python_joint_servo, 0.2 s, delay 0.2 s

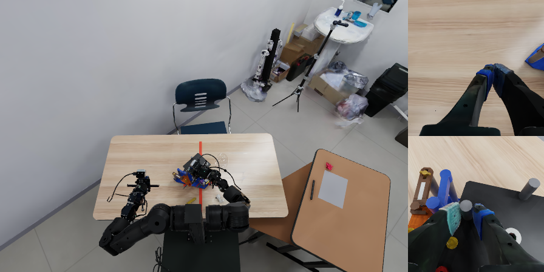R joints 29 15 -50 65 24 21 -13, 356 64 126, 45 75 -48, 86 -52 0, 12. L joints 54 -63 -29 120 -65 12 21, 266 294 217, 77 -2 -63, -2 -100 0, 0. Camera -172 -30 1359, 53 0 -85, -1 -100 -1
right.servo_j([0.498, 0.265, -0.876, 1.140, 0.425, 0.374, -0.226])
right.gripper.move(0.012)
left.servo_j([0.947, -1.096, -0.510, 2.089, -1.136, 0.218, 0.375])
left.gripper.move(0.000)

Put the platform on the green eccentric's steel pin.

right.servo_j([0.500, 0.255, -0.883, 1.113, 0.418, 0.377, -0.209])
right.gripper.move(0.000)
